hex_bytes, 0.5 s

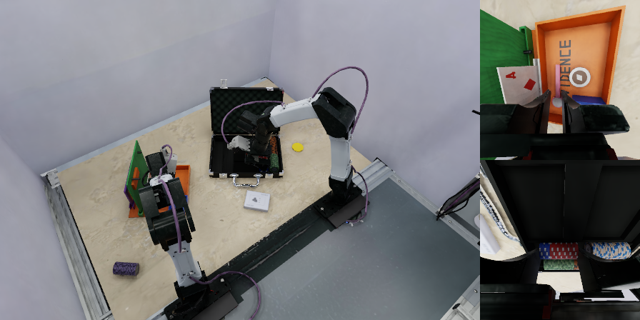R 102 951 742, -16 99 0, 0 0 100, 72. L -285 942 588, -24 80 56, 96 27 2, 22. Camera 980, 1 78 62, 100 -1 0

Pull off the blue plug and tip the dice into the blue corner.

8008008008008008005858E8846551829820877BEE
